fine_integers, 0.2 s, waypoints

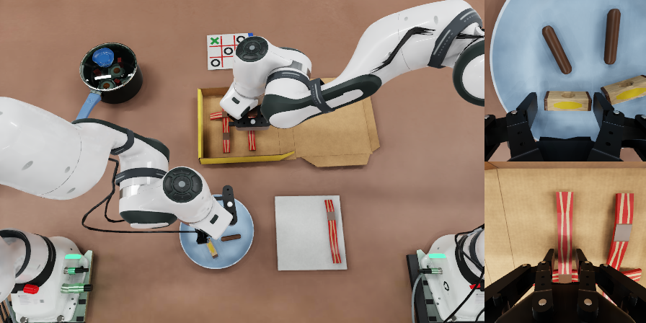R 408 3 19, 0 0 -100, -4 100 0, 34. L 107 134 27, 1 0 -100, -99 -15 -1, 65. Camera -108 16 1032, 36 1 -93, 0 -100 -1
40772,349,1914,683,-31405,-48,3388,10697,13398,2708,-23731,20498,-78,6539

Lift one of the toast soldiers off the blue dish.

37767,-1643,6914,716,-31395,-18,3430,10481,13459,2437,-23757,20520,15,6077
